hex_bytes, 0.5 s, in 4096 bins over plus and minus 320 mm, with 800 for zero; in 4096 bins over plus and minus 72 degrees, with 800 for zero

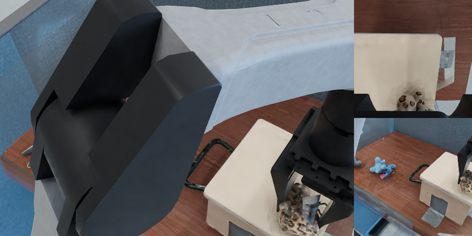R 144 477 236, -2 100 -1, 82 1 -57, 42. Camera 600, 0 78 62, 100 0 0

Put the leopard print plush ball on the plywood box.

8007FD8038037FF7FF117
